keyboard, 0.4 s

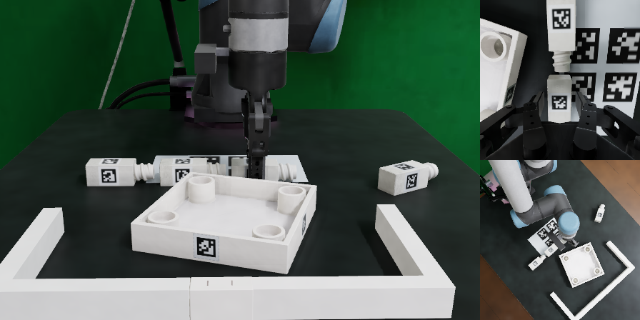R 22 244 717, 0 100 0, -2 0 100, 44. Camera 270, 0 31 95, 100 -1 0

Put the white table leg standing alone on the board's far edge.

> r23 z11
